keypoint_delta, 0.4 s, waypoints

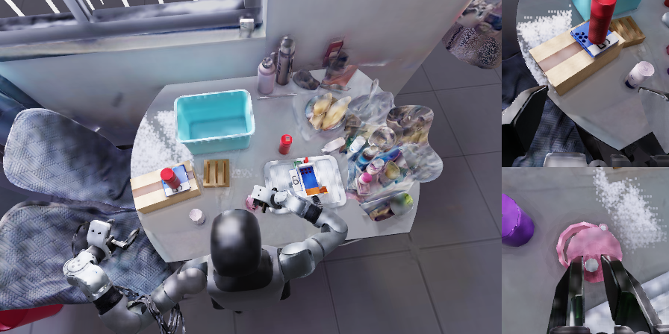R 21 1025 271, -60 78 17, 29 0 96, 15. L -390 821 137, 29 59 75, 94 -4 -33, 82. Camera 1068, -1 93 37, 100 1 0

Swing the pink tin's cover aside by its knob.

R504498533511506470496506464
